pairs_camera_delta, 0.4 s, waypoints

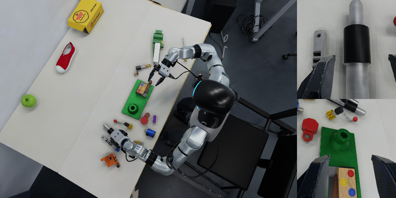R 23 -86 1016, -56 77 29, -82 -51 -25, 41. L -179 195 1091, -59 -27 76, 66 -70 26, 53. Camera 1159, 0 -24 -97

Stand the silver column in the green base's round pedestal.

R: rotation rx=+0.0 ry=+0.0 rz=-0.1 grip=+1 | L: position x=-31 y=-11 z=+36 rotation rx=-2.3 ry=-1.5 rz=+0.5 grip=-1
